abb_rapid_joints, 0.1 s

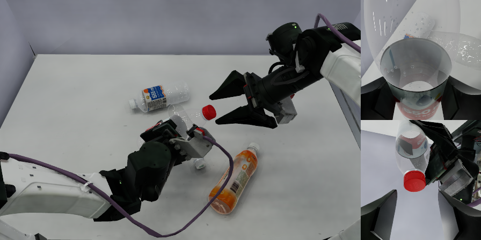R joints 18 91 90 -73 -40 102, 272 -80 265, 1 68 -73, -98 -14 -15, 57. L joints -61 87 34 42 -41 37, 296 36 153, 93 -33 -15, -34 -64 -69, 52. Camera -115 4 709, 63 0 -78, 0 -100 0
T_ROB_R: MoveAbsJ [18.2,90.9,89.5,-72.6,-40.3,101.7], vmax, fine, tool0;
T_ROB_R: g_MoveTo 56.8;
T_ROB_L: MoveAbsJ [-61.4,87.4,33.8,42.0,-41.3,37.0], vmax, fine, tool0;
T_ROB_L: g_MoveTo 51.9;

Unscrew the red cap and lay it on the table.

T_ROB_R: MoveAbsJ [20.0,89.5,87.5,-67.1,-39.1,104.5], vmax, fine, tool0;
T_ROB_R: g_MoveTo 57.1;
T_ROB_L: MoveAbsJ [-61.4,87.0,34.1,42.1,-41.1,36.6], vmax, fine, tool0;
T_ROB_L: g_MoveTo 12.0;
